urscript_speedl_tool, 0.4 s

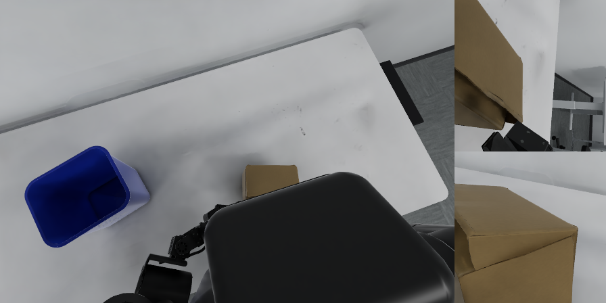R 188 680 -8, -72 47 52, 38 88 -27, 30. L 54 683 -4, 81 35 47, 50 0 -86, 0. Camera 859, 0 97 22, 100 0 0

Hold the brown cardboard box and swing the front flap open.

speedl(in_tool([0.011, -0.028, 0.047, 0.00, 0.00, 0.00]), a=5) # right
rq_move(181) # right
speedl(in_tool([0.010, -0.002, 0.029, 0.02, 0.05, -0.01]), a=5) # left
rq_move(255) # left
